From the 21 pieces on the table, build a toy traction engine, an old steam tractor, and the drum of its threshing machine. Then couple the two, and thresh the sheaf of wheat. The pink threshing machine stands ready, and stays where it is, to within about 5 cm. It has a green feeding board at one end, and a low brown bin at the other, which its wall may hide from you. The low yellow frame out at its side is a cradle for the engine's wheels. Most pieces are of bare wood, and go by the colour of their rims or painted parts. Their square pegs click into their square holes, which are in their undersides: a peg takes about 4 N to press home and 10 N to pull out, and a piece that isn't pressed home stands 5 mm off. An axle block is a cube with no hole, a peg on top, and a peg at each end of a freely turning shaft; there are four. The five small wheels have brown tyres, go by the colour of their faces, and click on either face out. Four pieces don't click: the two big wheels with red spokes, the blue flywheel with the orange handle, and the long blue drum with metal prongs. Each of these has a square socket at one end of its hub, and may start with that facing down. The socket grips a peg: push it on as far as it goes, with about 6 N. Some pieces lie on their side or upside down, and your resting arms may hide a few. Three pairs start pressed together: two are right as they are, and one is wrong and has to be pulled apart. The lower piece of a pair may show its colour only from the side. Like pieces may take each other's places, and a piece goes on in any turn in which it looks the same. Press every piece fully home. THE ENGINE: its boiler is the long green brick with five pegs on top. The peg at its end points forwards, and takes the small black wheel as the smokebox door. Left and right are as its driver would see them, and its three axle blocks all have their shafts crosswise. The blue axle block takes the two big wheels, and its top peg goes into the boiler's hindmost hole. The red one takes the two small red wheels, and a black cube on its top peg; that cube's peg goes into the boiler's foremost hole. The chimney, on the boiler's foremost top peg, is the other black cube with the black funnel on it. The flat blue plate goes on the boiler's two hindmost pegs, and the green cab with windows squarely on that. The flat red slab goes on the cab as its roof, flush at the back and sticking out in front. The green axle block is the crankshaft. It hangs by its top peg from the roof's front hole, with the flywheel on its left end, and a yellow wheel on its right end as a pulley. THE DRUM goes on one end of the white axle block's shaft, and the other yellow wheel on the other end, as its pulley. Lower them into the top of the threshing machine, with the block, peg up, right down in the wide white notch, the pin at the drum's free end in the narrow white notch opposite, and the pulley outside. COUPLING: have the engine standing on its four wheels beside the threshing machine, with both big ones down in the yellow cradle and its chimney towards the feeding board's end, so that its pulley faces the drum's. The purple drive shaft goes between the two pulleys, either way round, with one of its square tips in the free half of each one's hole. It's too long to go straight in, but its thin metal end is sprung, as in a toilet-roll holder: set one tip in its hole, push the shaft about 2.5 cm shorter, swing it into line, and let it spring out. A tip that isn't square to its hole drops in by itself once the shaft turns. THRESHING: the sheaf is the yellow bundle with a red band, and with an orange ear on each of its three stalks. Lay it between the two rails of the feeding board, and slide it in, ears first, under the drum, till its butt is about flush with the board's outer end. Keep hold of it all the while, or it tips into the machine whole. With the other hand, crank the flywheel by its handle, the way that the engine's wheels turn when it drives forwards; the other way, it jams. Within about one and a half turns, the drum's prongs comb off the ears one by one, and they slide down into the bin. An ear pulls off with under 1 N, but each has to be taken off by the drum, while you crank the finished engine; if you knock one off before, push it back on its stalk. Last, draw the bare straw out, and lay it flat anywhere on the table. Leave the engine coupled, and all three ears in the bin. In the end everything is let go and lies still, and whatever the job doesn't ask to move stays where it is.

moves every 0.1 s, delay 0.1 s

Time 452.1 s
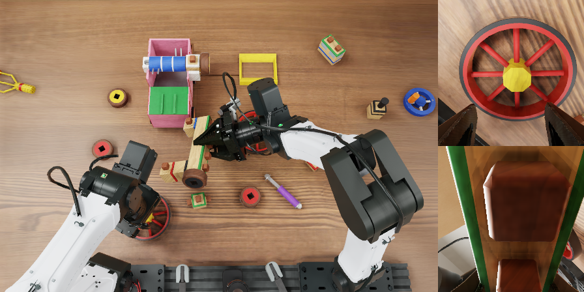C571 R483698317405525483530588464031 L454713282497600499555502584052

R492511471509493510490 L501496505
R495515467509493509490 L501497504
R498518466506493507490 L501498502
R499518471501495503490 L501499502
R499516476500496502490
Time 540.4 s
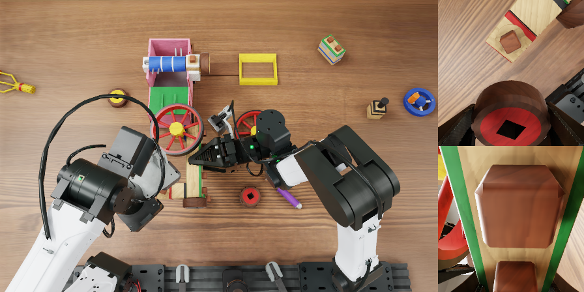C571 R480695307402504479503600506031 L460688284508599510565503424051

L511503512503524503490
L511503511503525504490
L511502511503524504490
L507502509502518503490
L506501508503516503490
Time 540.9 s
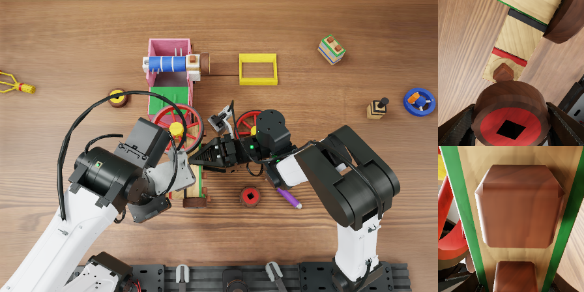C571 R480695307402504479503600506031 L464689288509599509542505409051

L506501508503515503490
L506501509503516503490
L504501508502513503490
L502502505502509502490
L501502503502506502490
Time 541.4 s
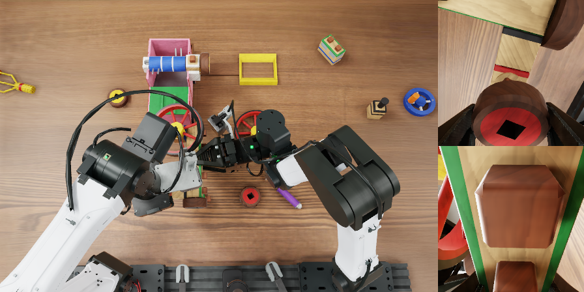C571 R480695307402504479503600506031 L466689290509599509527506404051

L501503502502504502490
L500504502501503502490
L499505502
L499505502
L499506501
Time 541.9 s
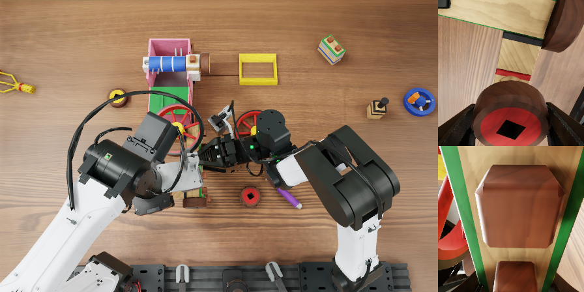C571 R480695307402504479503600506031 L467689291509599510524507403051

L499506501
L498506500
L498507500
L498507500
L498508499
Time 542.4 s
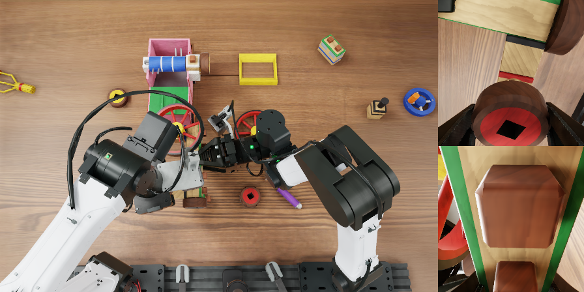C571 R480695307402504479503600506031 L467689292510599511524508403051

L497508497
L498506497
L498505498
L498504498
L499504498
